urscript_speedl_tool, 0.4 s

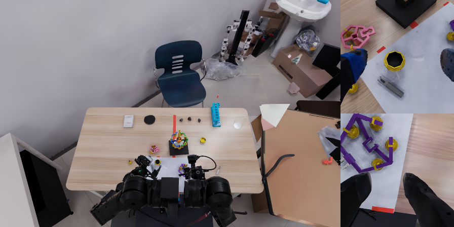R 107 1168 325, -4 94 34, 99 -1 14, 30. L -108 1132 373, 56 51 65, 76 -1 -65, 80. Camera 1249, -1 85 53, 100 2 0

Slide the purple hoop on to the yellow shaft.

speedl(in_tool([0.005, 0.001, 0.043, 0.02, 0.05, 0.04]), a=5) # right
rq_move(169) # right
speedl(in_tool([0.000, 0.000, 0.000, 0.00, 0.00, 0.00]), a=5) # left
rq_move(30) # left
